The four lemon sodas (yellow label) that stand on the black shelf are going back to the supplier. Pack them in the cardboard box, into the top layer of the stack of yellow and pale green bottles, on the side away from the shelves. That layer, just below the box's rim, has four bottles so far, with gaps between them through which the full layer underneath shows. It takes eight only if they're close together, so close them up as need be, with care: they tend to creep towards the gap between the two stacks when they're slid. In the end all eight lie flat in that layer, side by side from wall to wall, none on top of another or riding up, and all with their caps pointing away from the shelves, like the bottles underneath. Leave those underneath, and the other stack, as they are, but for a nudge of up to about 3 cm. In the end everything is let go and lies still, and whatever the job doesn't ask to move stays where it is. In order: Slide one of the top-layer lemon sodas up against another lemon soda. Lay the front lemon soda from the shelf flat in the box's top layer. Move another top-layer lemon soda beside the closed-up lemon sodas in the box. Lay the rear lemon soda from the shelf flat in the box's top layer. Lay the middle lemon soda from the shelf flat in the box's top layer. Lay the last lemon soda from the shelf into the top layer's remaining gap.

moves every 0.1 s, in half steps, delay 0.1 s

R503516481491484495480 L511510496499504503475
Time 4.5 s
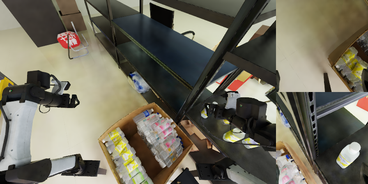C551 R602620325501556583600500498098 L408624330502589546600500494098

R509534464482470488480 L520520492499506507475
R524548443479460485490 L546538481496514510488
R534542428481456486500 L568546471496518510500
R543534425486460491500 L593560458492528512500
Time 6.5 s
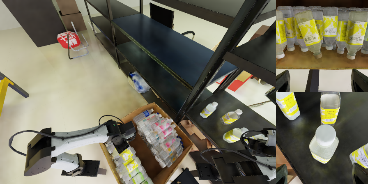C551 R649649289510569572599500486079 L475683287502600503558501419074

R500494506507502501500 L506504489
R500494506507502501500 L506500493
R500494504507502501500 L506500493
R500494504507502501500 L506500493
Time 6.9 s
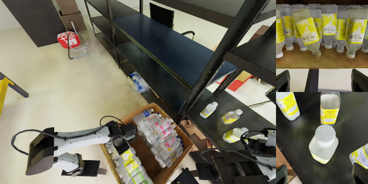C551 R649649290510569572599500486079 L475684286500600502558501419074

R500494504505500502500 L506500493
R500494504505500502500 L506500493
R500492504507500501500 L504500494
R500494504507500501500 L505500496
R498494505505500502500
R498494505
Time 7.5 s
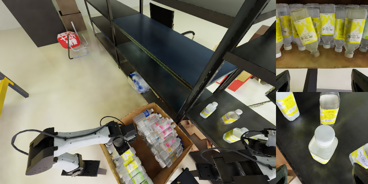C551 R649649289510569572599500486079 L475684285501600501558500419074

R498494505
R498494505
R498494505
R498494505
R498494505
R500494504
R499496503
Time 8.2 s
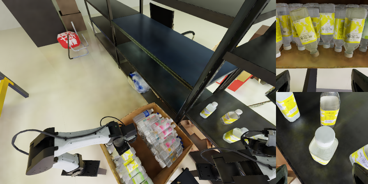C551 R649649290510568573599500486079 L475684285501600500558500419074

R501496502
hold
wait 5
R513496516510504494508 L510516513504494494500
R526496533522506489508 L517534526508488488500
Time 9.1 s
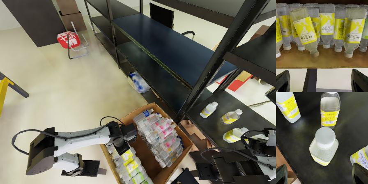C551 R650648290511567574599500486081 L476684286502600501558500419074

R516508541526506494500 L501574534507478491500
R499516541527502504500 L476608538503470497500
R493520537525502509500 L451638539498464505500
R493524535523500510500 L437650536495462509500
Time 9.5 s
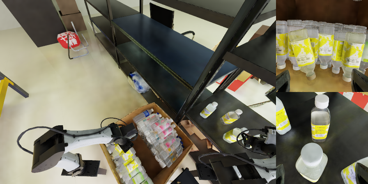C551 R654650296517555582598493484086 L481698294514599508568496426074

R491526532521500509500 L431646521493468514500
R492530529518498508500 L431634506491476516500
R493534525516498509500 L443612493491486516500
R491538521516498507500 L450596488491492514500
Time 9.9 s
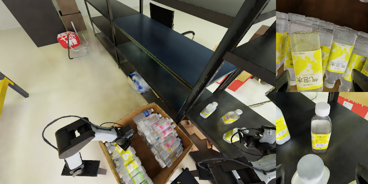C551 R655653301517545588599493485086 L475721297509599507577497436074

R490546517514498507500 L457578485493496514500
R490552513512498508500 L460566486494496513500
R488556509510498509500 L464550486494498511500
R490556506510498509500 L467542483491498510500
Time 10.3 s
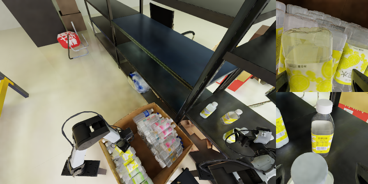C551 R655659303517539591599493485086 L472732297505600505578499437074

R489558504508498510500 L471524486493498509486
R488554503506500510500 L477512490496498506486
R485550500504500511500 L483504494497498503478
R485546500503500512500 L484504493497498503484
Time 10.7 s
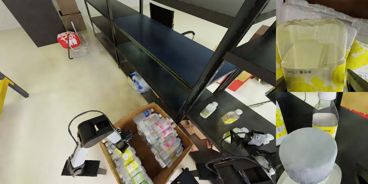C551 R655668304515534593599495486086 L470735296502600504578501437053

R484536498501502513484 L486504493496498501482
R486526497498502512484 L486506493496498501483
R490516497499502507477 L481506490495500504484
R495510498499500503485 L480506488495500504490
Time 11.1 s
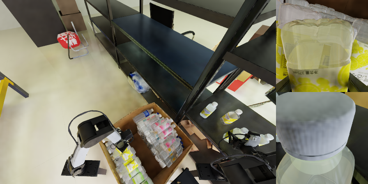C551 R653672304513535593599501486063 L470735296502600503578501437052

R495510498499500503473 L470488490492512507490
R495510498499500503478 L458470493491524510490
R493512499497500503477 L451464511494540507490
R490516497496500506477 L460462533499550498490
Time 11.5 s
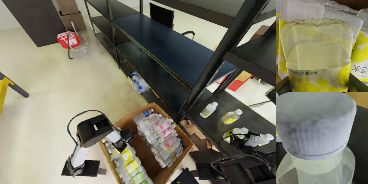C551 R653672304513535593599502486054 L465734294497600499573501432052

R490502497492502507477 L469468547503550492490
R490490496488502509490 L468476543504548494490
R471480507477492501490 L473492541506538493490
R460468518466482486490 L481502544508528493490
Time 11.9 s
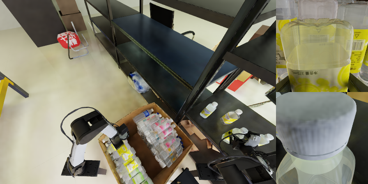C551 R649671304508541591599510487054 L460733300500600499559500419052

R433462531463462467490 L487508542509516494490
R419454539465450456490 L482516531504508499490
R409452536472442453490 L480516521
R405452532478440455490 L486512523
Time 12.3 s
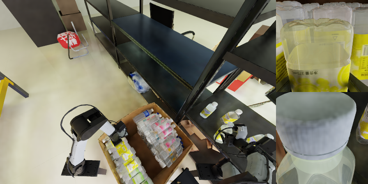C551 R630670309485561578599504515054 L458735305503600502555500417052

R404464519473444465490 L491508521501502502514
R402472513471450475490 L492506518
R406472507471452477490 L493504514
R405476504470456478490 L490502513503502503494
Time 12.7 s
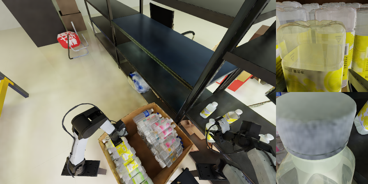C551 R608669309466578553585502552054 L459735306504600500555498417064

R403476500471456475490 L487502510502502506500
R401476501473456474490 L484504504500502506500
R398478498474458472490 L477480490496502510500
R391480496475458471490 L468458478490500513500
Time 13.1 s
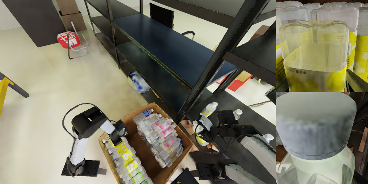C551 R588670304464592518564510576054 L457736306502600500555499417059

R382484489477456468490 L473418481489500511500
R374490481480454467490 L489388489494500502500
R367496474484452465490 L518362497494496491514
R361500465488450466490 L543352500493492483514
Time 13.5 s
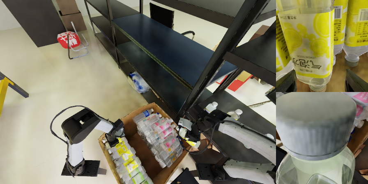C551 R566672297482598489539518591054 L452721299492599488555495417065

R362508456492450469490 L567356506494490474507
R363512449496450474490 L579368509494490470500
R368518441497448477490 L577386508495492472500
R369522436499444481490 L570398509496494474500
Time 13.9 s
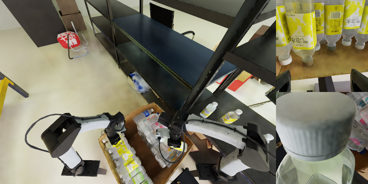C551 R543677285506597476512523597054 L461699300502598483558485420072

R370528429497440488490 L557416507497496477500
R373534424493436494490 L551428510500498478500
R373540419490434502490 L540446510501498482500
R369544415484434509490 L533456513505500485500
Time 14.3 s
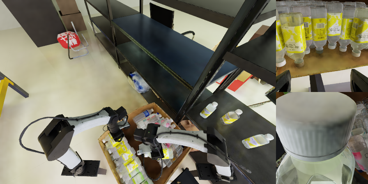C551 R522686271524594476484529594054 L468690301510598481557478421072

R374554417483438516490 L521466509504500490500
R381562423483442522490 L513474506503500492500
R401566436486452525490 L508478503504500494500
R416566445490462523490 L505480502504500494500
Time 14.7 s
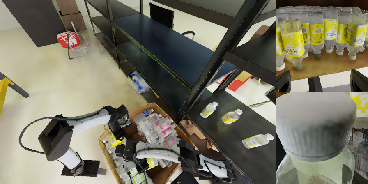C551 R503699257525593475456534583054 L470688302512597481557478421072

R441558459493474520490 L505480502504500494500
R456552466496484517490 L505480502504500494500
R481530475497490508490 L505480502504500494500
R499516481499494503490 L505480502504500494500
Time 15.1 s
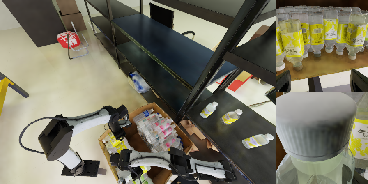C551 R496709252521594474447533578054 L470688302513597482557478421072

R502506488 L505482502
R503500490 L503488501
R498490494 L503494501
R498490494 L503496501
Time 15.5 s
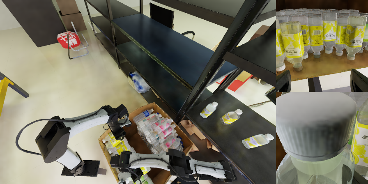C551 R497712251522594474446534577054 L471686302515597483557478421072

R498490494 L503496501
R498490494 L501494502
R498490494 L501496502
R495488493 L501496502
R495488493 L501496502
R495488493 L501496502
R495488493 L501496502
R495488493 L501496502
R495488493
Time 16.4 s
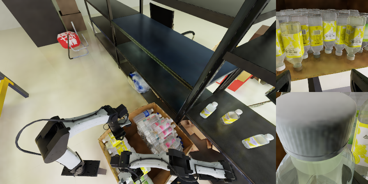C551 R497712251523594474446534577054 L471686302515597483556478421072

R495488493
R495488493
R495488493
R495488493
R496488495
R495488498
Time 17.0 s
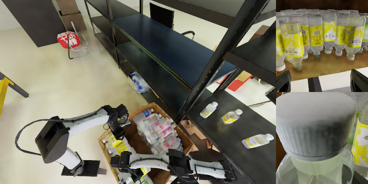C551 R497712250523594474446534577054 L471686302515597483556478421072

R495488498
R495488498
R495488498
R495488498
R495488498
R495488498
R487504490500498506490
R480520482500500511490
R487536477501502508490 L500502500
R503544475
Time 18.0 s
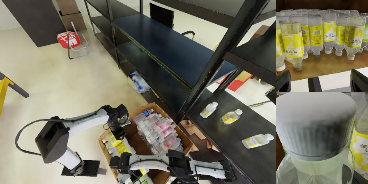C551 R494716248517595475443530576053 L471686302515597483556478421072

R513542478500506496490
R512542482500506496490
R516546485500506496490
R519550488500504494490
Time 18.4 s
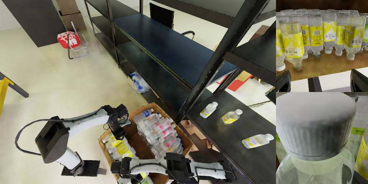C551 R495722245517595475443530577053 L471686302515597483556478421072

R523546488499504492490
R522540489499504492490
R520534492499504492514
R519526493500504494500
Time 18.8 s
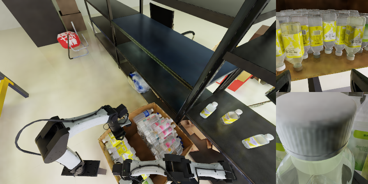C551 R497726244518595475443531576055 L471686302515597483556478421072

R517522493500504494500
R517520493501502493491
R510514494503502497495
R511514496
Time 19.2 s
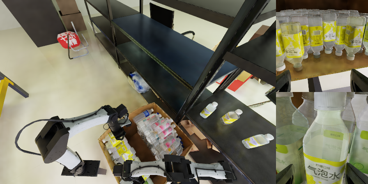C551 R498727243519595474444532576059 L471686302515597483556478421072

R517514495502502495500
R521510494501502493500
R522478502503500490500
R522446511502496488500
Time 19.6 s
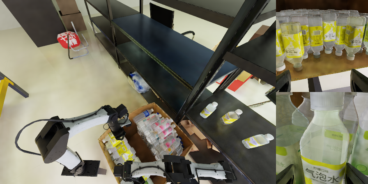C551 R499728242520594474445533577061 L471686302515597483556478421072

R510408526503496492518
R481382540501494504517
R474370569508510514508
R486370600514526518500
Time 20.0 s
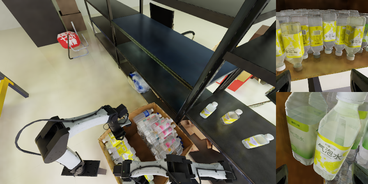C551 R503714244528592475446537576078 L471686302515597483556478421072

R518382624519550516500
R543400634522566513500
R575418627522572506500
R600424620520572503500
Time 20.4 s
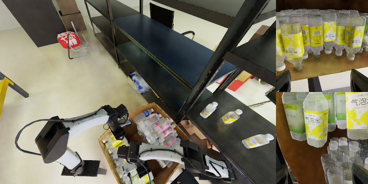C551 R505696261513596475462528588078 L471686302515597483556478421072

R617428615519570503500
R623428612518570508500
R626432611518568512500
R627436608519566516500
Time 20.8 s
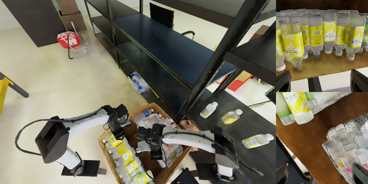C551 R526681281497598480499520598078 L471686302515597483556478421072

R632440604522564522500 L500500500499498503500
R635444601524562523500 L499502503499494503500
R638446591526558526500 L503506490507490508500
R637448585527554530500 L504510477512486514500
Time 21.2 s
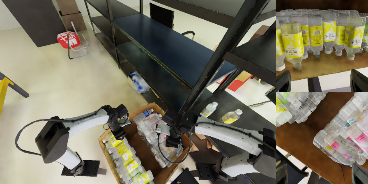C551 R548668297475597496530512595078 L471686302515598483558478422072

R639452573530552531500 L518504443520486518500
R636454564533548534500 L532494423525486518500
R629458558536548531500 L538486412524488516500
R626460555537550528500 L535486415524488516500
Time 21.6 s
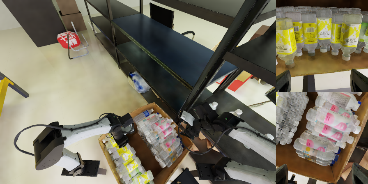C551 R572657310458587527558502581078 L478685288508599491558488419072

R623462554536552526500 L525490428519490514500
R623464554536554524500 L524490441518492512500
R627466555531560524500 L526488464515494505500
R629468554528564527500 L530486477513498499500
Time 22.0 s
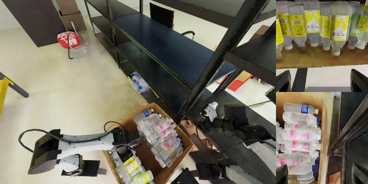C551 R594647320462569562582495557078 L482685274501600497557496418072

R632472550527560526500 L522492496511498500500
R635478547527558524500 L515496505509498501500
R623498543521548520500 L511496511507498501500
R611516542516540517500 L509498512507498501500
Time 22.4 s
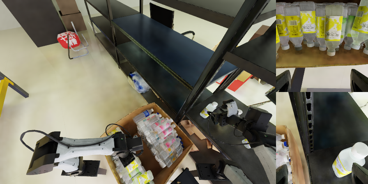C551 R615640328478551583596494529078 L483684272502600498557497418072

R581538534504528516500 L509498512507498501500
R559556530495520515500 L509498512507500501500
R535560516490512513500 L509498512507500501500
R523558508487508510500 L511498511507500501500
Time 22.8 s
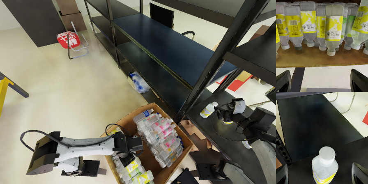C551 R628643335488544589599497515078 L483684272502600498558497418072

R514544503490506506500 L511498511507500501500
R513530501491506506500 L511498511507500501500
R513522501495508504500 L509498512507500501500
R513520501495508504500 L509498512507500501500
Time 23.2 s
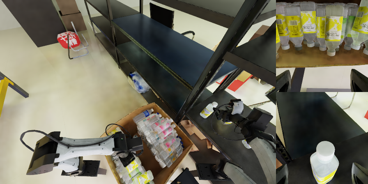C551 R628646335487546588599499515078 L483684272502600498558497418072

R513520501495508504500 L507500508
R513522499493508505500 L505502507
R513522499495508504500 L507502506
R513520499494506502500 L505502507
R513520499494506502500 L507500506
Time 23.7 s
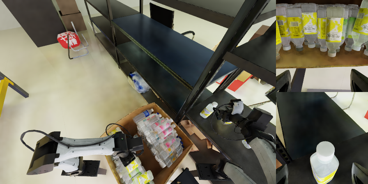C551 R628646335487546588599499515078 L484684273502600499558498418072

R513518501494506502500 L507500506
R513518501494506502500 L507500506
R513518499494506502500 L505502507
R513520499494506502500 L505502507
R513518499494506502500 L504502505
R513518501494506502500 L504500505
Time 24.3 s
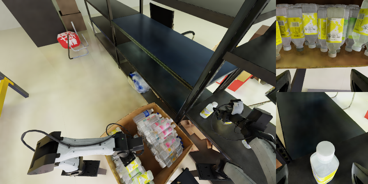C551 R628646335487546588599500515078 L484684273502600500558499418072

R513520501494506502500 L504500505
R513518499494506502500 L504500505
R513520499494506502500 L504500505
R513518501494506502500 L503500503
R513518499494506502500 L503500503
R513518499494506502500 L503500503
R513518501494506502500 L503502503
R513518501494506502500 L504500505
R513518499494506502500 L503500503
R513520499494506502500 L503500503
R513518501494506502500
R513518499494506502500
R520520518503510501509 L520524501502498495500
R528520538511514500509 L536544498504496488500
